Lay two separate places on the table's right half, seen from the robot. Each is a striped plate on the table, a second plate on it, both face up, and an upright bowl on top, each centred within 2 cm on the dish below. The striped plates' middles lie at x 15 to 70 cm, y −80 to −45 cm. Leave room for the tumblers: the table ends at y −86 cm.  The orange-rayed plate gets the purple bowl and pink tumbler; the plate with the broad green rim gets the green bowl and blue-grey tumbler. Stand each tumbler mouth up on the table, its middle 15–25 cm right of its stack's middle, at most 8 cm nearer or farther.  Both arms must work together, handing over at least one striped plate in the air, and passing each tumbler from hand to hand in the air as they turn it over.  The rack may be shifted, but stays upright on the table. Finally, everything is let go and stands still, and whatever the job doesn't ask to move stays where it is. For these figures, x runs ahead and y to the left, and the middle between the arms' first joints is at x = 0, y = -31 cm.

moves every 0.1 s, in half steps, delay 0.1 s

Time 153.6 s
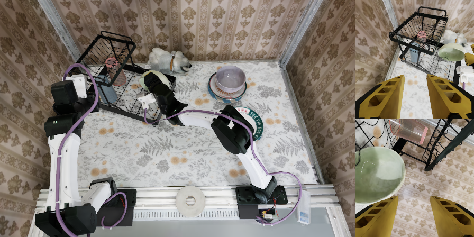C560 R467685410464511593460408495058 L413663369486558580599501516040

R501504498497502501500
R500502500500500500500
hold
R502506501
R504510500495502502500
R506512501494504504500
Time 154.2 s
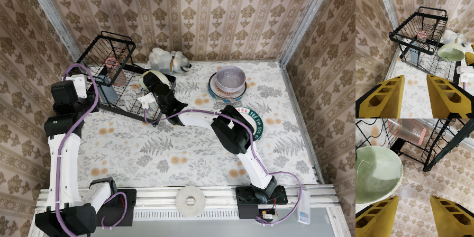C560 R466684410462509592459409492058 L413663369486558580599501516040

R506512501494504504500
R506512501494504504500
R506512501494504504500
R506512501494504504500
R506512501494504504500
R507512499494506504500
R505512498494504504500
R507512499494504504500
R507512499494504504500
R507512499494504504500
R500528504489506506500
R495544511483508508500
R486560525479510508500
R477586536474510503500
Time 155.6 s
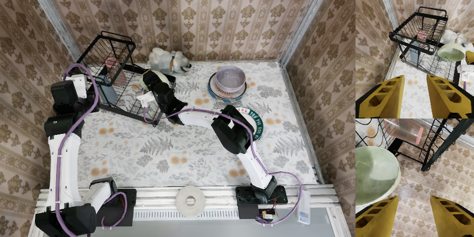C560 R465681411462508592463407492058 L413663369486558580599501516040

R478606547473510496494
R484610554475510493494
R489598557478508490494
R489582557482506492500
R488580550483504490500
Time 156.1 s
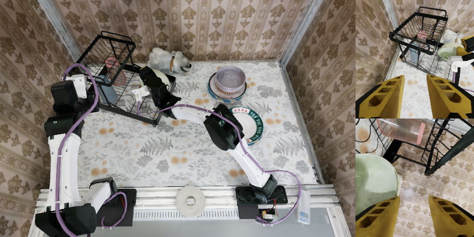C560 R459684421464509593468405497050 L413663369486558580599501516040

R491590547481504489500
R501600531480504486500
R507608519479504484500
R507612508477504483460
R507612508477504483460
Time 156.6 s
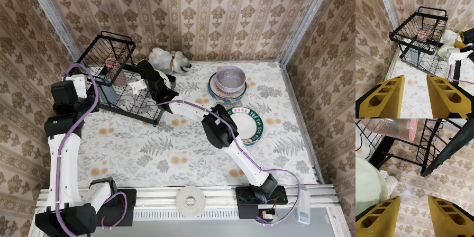C560 R457682426464507593470405495040 L413663369486558580599501516040

R506604507478504485470
R504588502481504489489
R500576500485502491500
R500572500485502493500
R500570500485502493500
